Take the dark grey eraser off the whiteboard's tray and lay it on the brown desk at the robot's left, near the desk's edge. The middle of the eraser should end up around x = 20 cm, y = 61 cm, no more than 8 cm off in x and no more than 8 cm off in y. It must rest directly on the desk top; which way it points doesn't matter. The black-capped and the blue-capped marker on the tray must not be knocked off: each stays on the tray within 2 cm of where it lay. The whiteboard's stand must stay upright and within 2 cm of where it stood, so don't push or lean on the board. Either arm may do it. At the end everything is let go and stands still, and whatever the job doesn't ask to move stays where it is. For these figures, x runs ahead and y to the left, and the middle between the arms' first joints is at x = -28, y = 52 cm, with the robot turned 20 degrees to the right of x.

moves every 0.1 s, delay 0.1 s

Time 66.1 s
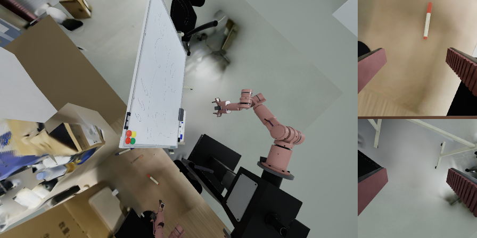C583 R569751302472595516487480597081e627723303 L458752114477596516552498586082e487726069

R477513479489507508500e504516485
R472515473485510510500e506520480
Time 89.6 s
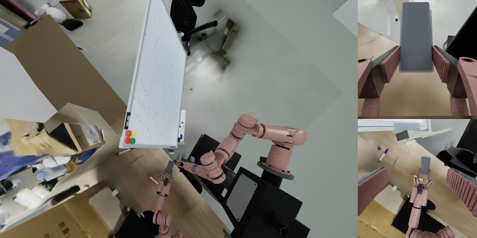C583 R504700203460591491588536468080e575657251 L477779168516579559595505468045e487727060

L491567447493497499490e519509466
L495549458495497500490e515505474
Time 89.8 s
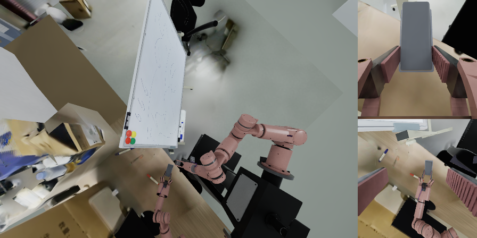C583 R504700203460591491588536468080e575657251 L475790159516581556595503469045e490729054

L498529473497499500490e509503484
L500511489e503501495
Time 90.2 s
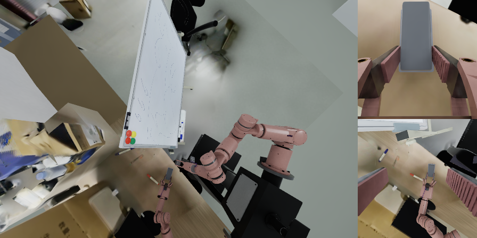C583 R504700203460591491588536468080e575657251 L475801149515583553596502470045e494730048

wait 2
L500502500
L500503500
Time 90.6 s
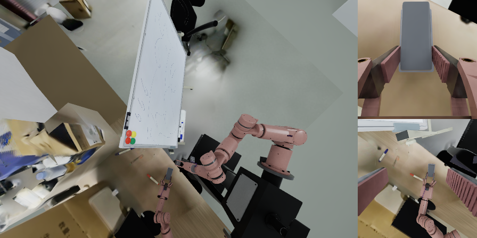C583 R504700203460591491588536468080e575657251 L475801150515583553596502470045e494730048

L500503500
L500503500
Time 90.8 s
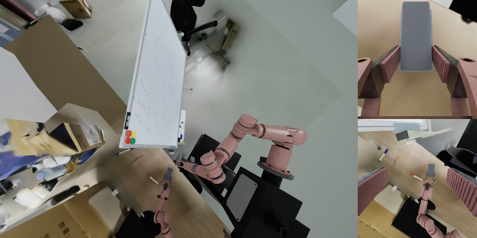C583 R504700203460591491588536468080e575657251 L474802149515583553596502471045e494730048

L500503500
L500503500
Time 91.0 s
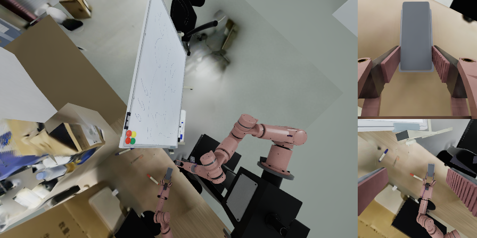C583 R504700203460591491588536468080e575657251 L474802150514583553596502471045e494730048

L500502500
L501502500
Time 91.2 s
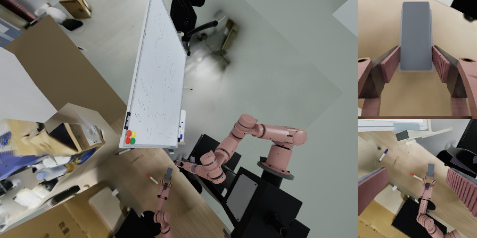C583 R504700203460591491588536468080e575657251 L474802150514583554596502471045e494730048

L500502500
L500503500
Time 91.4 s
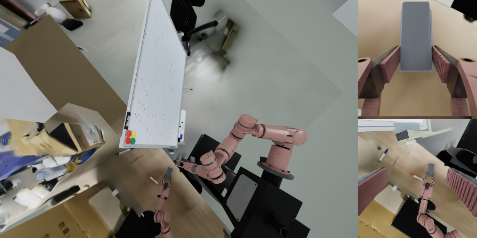C583 R504700203460591491588536468080e575657251 L474803150514583554596502471045e494730048

L500503500
L501502500
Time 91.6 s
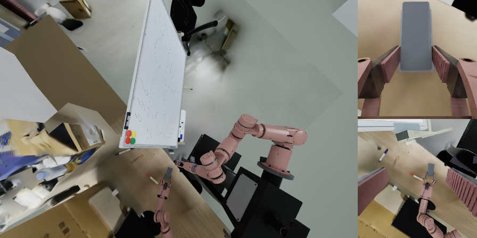C583 R504700203460591491588536468080e575657251 L474803150514583554596502471045e494730048

L500502500
L500502500
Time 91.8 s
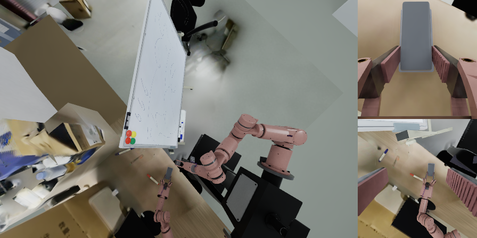C583 R504700203460591491588536468080e575657251 L474804150514583554596502471045e494730048

L500502500
hold
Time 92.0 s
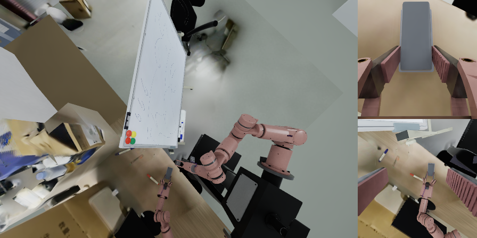C583 R504700203460591491588536468080e575657251 L474804150514583554596502471045e494731049

hold
hold
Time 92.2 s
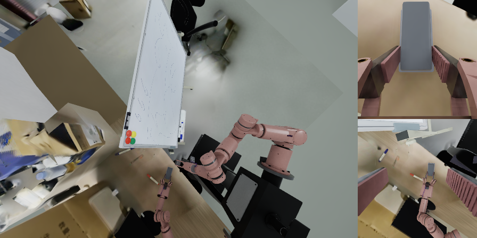C583 R504700203460591491588536468080e575657251 L474804150514583554596502471045e495731049

hold
L500500500500500500517
L500500500500500500517
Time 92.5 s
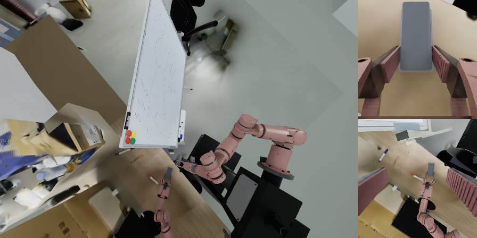C583 R504700203460591491588536468080e575657251 L474804150514583554596502471047e495731049

L500500500500500500513
hold
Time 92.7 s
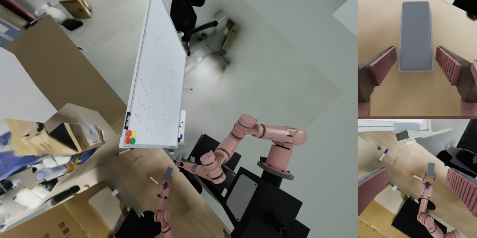C583 R504700203460591491588536468080e575657251 L474804150514583554596502471060e495731049

hold
hold
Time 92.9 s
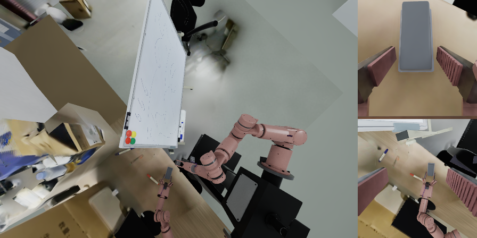C583 R504700203460591491588536468080e575657251 L474804150514583554596502471060e494731049

hold
L500494499500500500509
L500488498500500500509
L499487498500500500507
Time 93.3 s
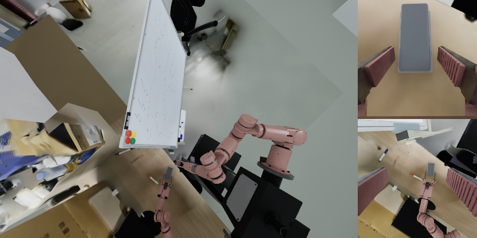C583 R504700203460591491588536468080e575657251 L474802150514583554596503470068e494730048

L498487497
L499491498
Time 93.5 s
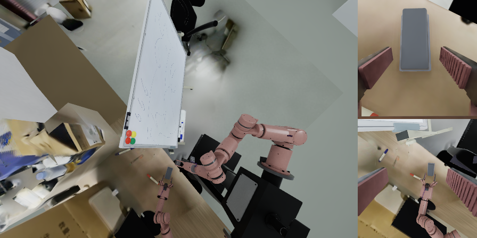C583 R504700203460591491588536468080e575657251 L474799149515583554596502470069e494729047

L499491499
L499488498
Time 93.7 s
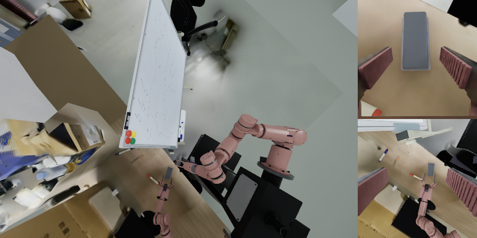C583 R504700203460591491588536468080e575657251 L474798149515583554596502471069e493729047

L499486497
L499486497
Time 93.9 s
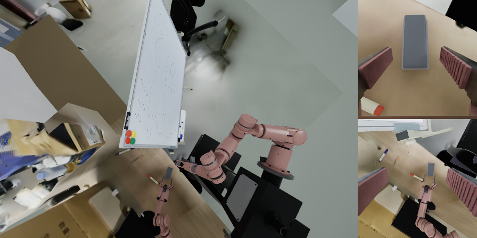C583 R504700203460591491588536468080e575657251 L474795148515583554596502471069e492728046

L499492499
L499498500
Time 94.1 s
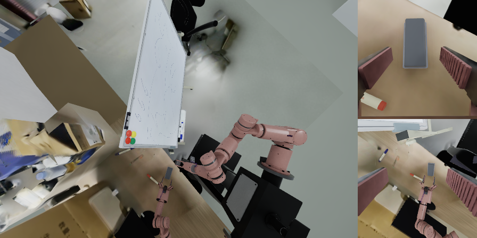C583 R504700203460591491588536468080e575657251 L474793148515583554596502470069e492727045

hold
hold
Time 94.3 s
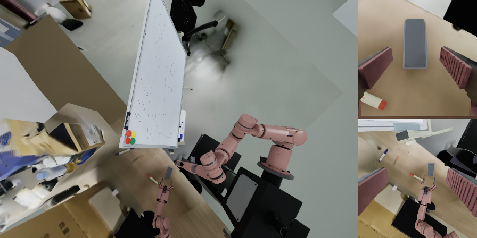C583 R504700203460591491588536468080e575657251 L474793148515583554596502470069e492727045

hold
hold
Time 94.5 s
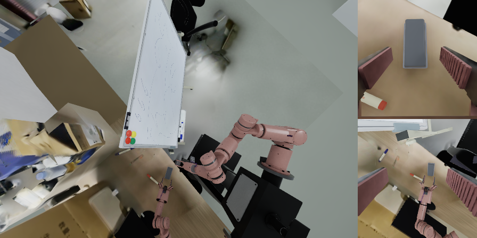C583 R504700203460591491588536468080e575657251 L474793148515583554596502470069e492727045

hold
hold
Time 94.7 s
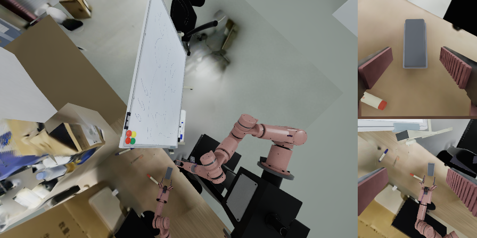C583 R504700203460591491588536468080e575657251 L474793148515583554596502470069e492727045

hold
hold
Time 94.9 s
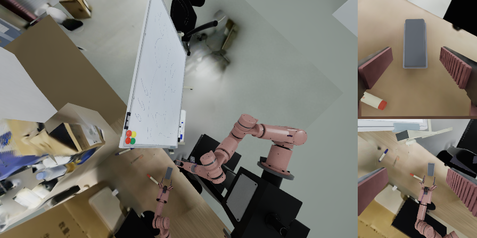C583 R504700203460591491588536468080e575657251 L474793148515583554596502470069e492727045

hold
hold
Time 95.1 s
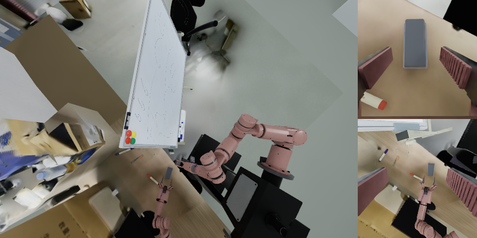C583 R504700203460591491588536468080e575657251 L474793148515583554596502470069e492727045

hold
hold
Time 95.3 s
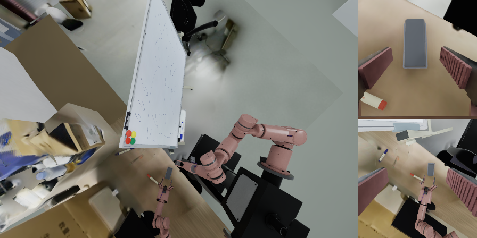C583 R504700203460591491588536468080e575657251 L474793148515583554596502470069e492727045

done
